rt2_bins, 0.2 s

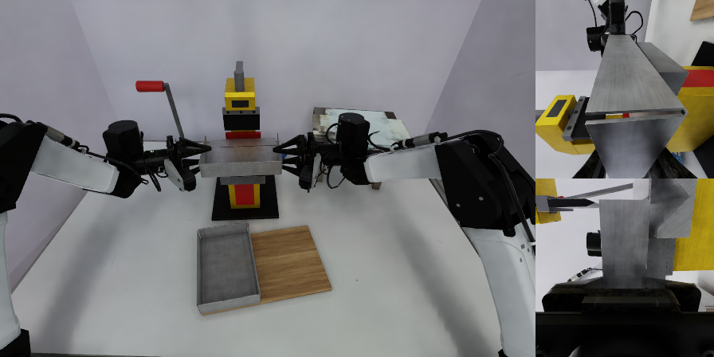R 447 -18 191, -5 100 -4, -2 -4 -100, 41. L 452 159 187, 31 -95 -6, -4 5 -100, 40. Camera -85 3 589, 75 0 -66, 1 -100 1

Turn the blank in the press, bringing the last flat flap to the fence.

0 128 128 128 128 127 128 158 128 128 128 128 128 128 155
